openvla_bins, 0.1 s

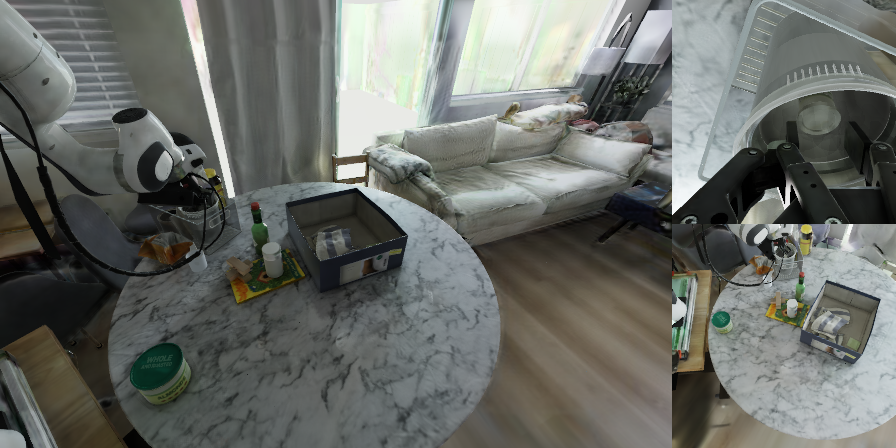R -422 -52 858, 2 52 86, -100 -7 6, 40. Camera 583, 2 -81 -59

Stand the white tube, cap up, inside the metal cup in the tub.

128 125 125 128 128 128 115
